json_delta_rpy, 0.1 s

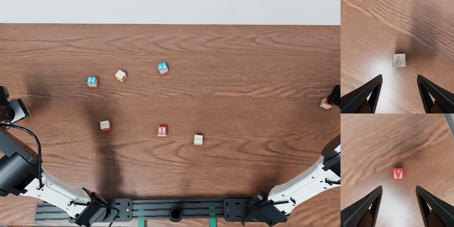R 365 -577 89, 35 -17 -92, -45 -89 -1, 63. L 322 572 75, 33 18 -93, 49 -87 1, 62. Camera 27 24 892, 34 0 -94, 0 -100 0

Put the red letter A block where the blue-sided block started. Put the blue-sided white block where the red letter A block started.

{"right": {"position": {"x": 0.1, "y": -0.1, "z": 0.5}, "grip": 0.71}, "left": {"position": {"x": 0.1, "y": -0.1, "z": 1.1}, "grip": 0.70}}
